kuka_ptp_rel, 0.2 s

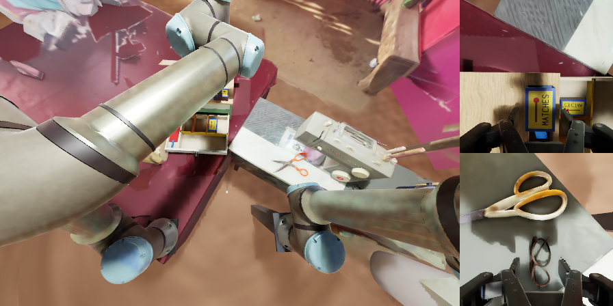R joints 2 -89 133 -135 -90 -100, 151 -681 54, 0 0 -100, -22 98 0, 57. L joints 55 -61 72 -102 -90 -120, 642 20 202, 0 0 -100, -100 8 0, 62. Camera 180 -2 680, 30 -3 -95, -3 -100 2

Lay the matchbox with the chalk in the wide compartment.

R: PTP_REL {A1 0.09, A2 0.15, A3 0.04, A4 -0.21, A5 -0.01, A6 0.08}
R: GRIP(57.9)
L: GRIP(61.4)
